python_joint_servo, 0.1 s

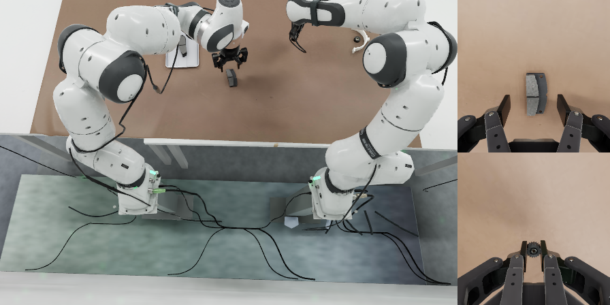R joints -11 23 27 -106 -14 125 -35, 604 -250 63, -1 -2 -100, 86 -50 0, 20. L joints -29 15 -15 -117 4 131 -56, 448 30 51, -3 -2 -100, 23 -97 1, 68. Camera -230 24 1069, 29 0 -96, 3 -100 1
right.servo_j([-0.193, 0.395, 0.479, -1.855, -0.246, 2.180, -0.613])
right.gripper.move(0.020)
left.servo_j([-0.501, 0.261, -0.264, -2.040, 0.061, 2.293, -0.972])
left.gripper.move(0.068)

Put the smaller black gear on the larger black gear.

right.servo_j([-0.271, 0.337, 0.480, -1.934, -0.209, 2.233, -0.732])
right.gripper.move(0.000)
left.servo_j([-0.514, 0.261, -0.256, -2.051, 0.100, 2.314, -1.020])
